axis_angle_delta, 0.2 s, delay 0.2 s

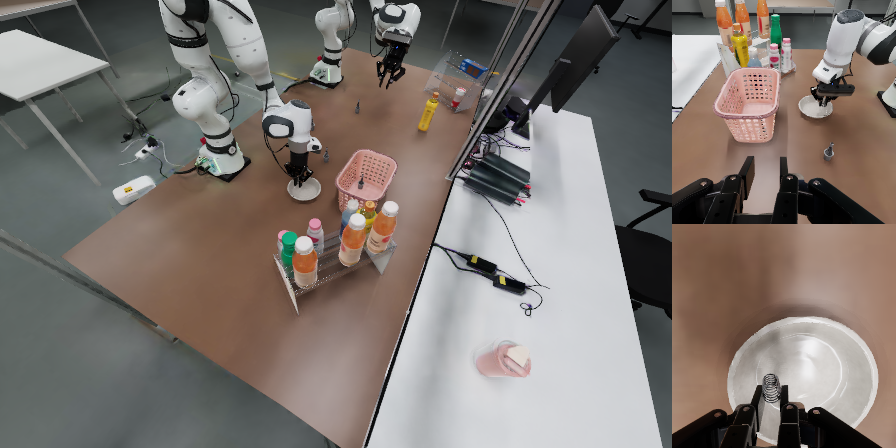R 362 -478 43, 1 -16 -99, 100 6 0, 19. L 530 -6 344, 5 -82 -57, -100 -7 0, 28. Camera 844 -1156 876, -22 55 -81, 88 46 7

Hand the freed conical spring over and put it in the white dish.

right position: 1.2 0.2 -2.0; rotation: -0.93 -0.34 0.16 1.1; gripper: 0.0
left rotation: 0.38 0.19 0.90 0.1; gripper: 2.8
